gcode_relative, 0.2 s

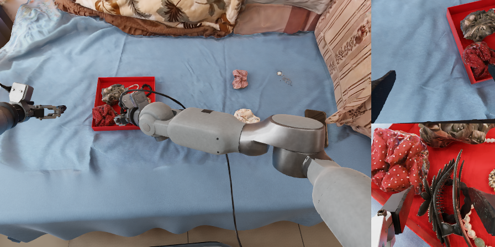R 555 208 35, 48 44 -76, 58 -81 -11, 66. L 512 412 177, 63 -12 -77, -18 -98 0, 100. Camera 104 29 820, 46 -6 -89, -5 -100 4

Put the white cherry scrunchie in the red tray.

T1 G91 G1 X-1.8 Y-3.0 Z7.4 A-0.1 B-0.1 C-0.1 S66.8
T2 G91 G1 X0.0 Y0.0 Z0.0 A0.0 B0.0 C0.0 S100.4
